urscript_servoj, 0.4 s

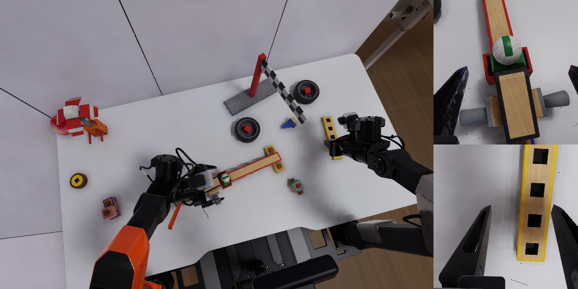R joints -5 90 -42 11 1 1, 303 -356 48, 49 -5 -87, -10 -99 0, 53. L joints -27 103 -53 5 -48 51, 262 64 89, -2 -83 -56, -100 2 0, 92. Camera 177 86 823, 27 -7 -96, -26 -97 0
servoj([-0.0900, 1.5647, -0.7366, 0.1863, 0.0137, 0.0223]) # right
rq_move(111) # right
servoj([-0.4638, 1.7934, -0.9292, 0.0923, -0.8415, 0.8905]) # left
rq_move(3) # left

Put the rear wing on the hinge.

servoj([-0.1370, 1.5987, -0.7354, 0.1521, 0.0209, 0.0159]) # right
rq_move(107) # right
rq_move(0) # left
